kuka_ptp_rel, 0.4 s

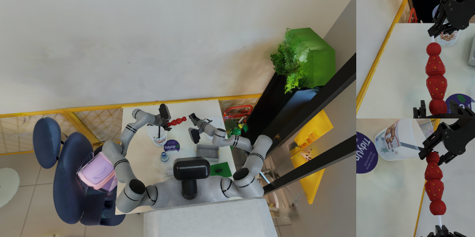R joints 45 83 -127 -108 -157 -55 143, 497 -74 221, 75 36 -55, 49 25 83, 5. L joints -60 -86 106 69 107 77 -139, 470 76 191, 28 -41 -87, -95 -22 -20, 51. Camera -148 41 1277, 52 -3 -85, -9 -100 -2

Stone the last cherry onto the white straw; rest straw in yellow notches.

R: GRIP(0.0)
L: PTP_REL {A1 -0.99, A2 5.23, A3 -2.06, A4 4.04, A5 -3.06, A6 6.50, A7 -4.04}
L: GRIP(51.7)
